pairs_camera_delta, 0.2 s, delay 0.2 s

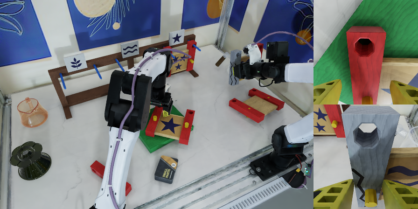R 346 -151 934, -40 -19 90, 89 -30 33, 32. L 0 32 864, -2 73 68, 96 20 -19, 56. Camera 693, 0 -71 -70

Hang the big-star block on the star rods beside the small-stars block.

R: position x=+0 y=+0 z=+0 rotation rx=+0.1 ry=+0.0 rz=+0.0 grip=-32 | L: position x=+1 y=+2 z=+4 rotation rx=+1.8 ry=+0.8 rz=-0.6 grip=+1
